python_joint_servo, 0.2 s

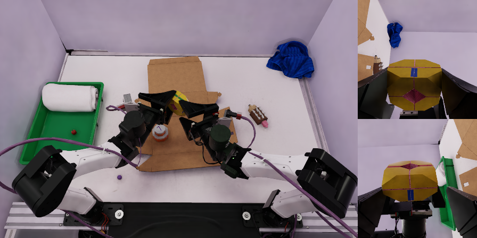R joints 54 79 32 44 30 92, 292 -3 219, 92 39 -5, -5 -1 -100, 92. L joints -41 79 32 46 -17 -91, 336 41 226, 92 -38 -2, 2 -1 100, 72. Camera -178 9 943, 52 1 -85, 1 -100 0
right.servo_j([0.949, 1.377, 0.550, 0.765, 0.526, 1.605])
right.gripper.move(0.092)
left.servo_j([-0.724, 1.385, 0.553, 0.807, -0.298, -1.585])
left.gripper.move(0.072)

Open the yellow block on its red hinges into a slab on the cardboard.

right.servo_j([0.923, 1.404, 0.576, 0.800, 0.491, 1.603])
right.gripper.move(0.093)
left.gripper.move(0.031)
